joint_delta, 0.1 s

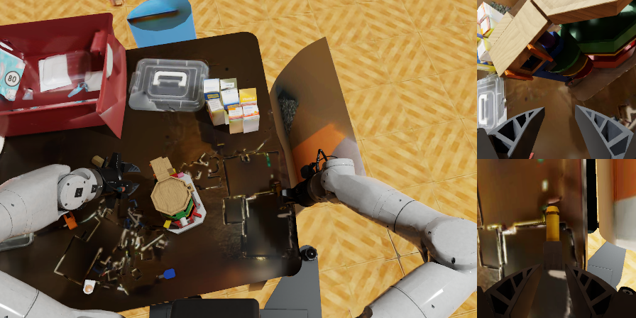R joints 2 -34 -37 -96 137 37 -17, 391 -177 62, 6 39 -92, 6 -92 -39, 27. L joints -54 -46 96 -109 -41 -16 -8, 429 271 173, 39 -40 -83, -86 15 -48, 44. Camera 69 -40 1194, 38 2 -92, 1 -100 -1

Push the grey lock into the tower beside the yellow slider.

R493491500509495498508510 L500500500500500500500501
